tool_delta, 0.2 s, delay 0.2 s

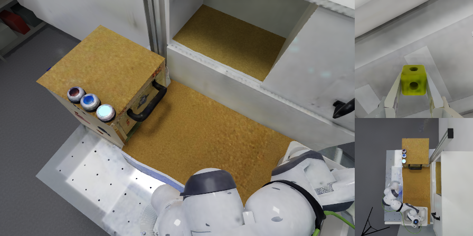R 511 869 63, -2 100 -2, 84 3 54, 33. Camera 926, 1 90 44, 100 -1 0

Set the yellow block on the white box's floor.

R496508523497501499467
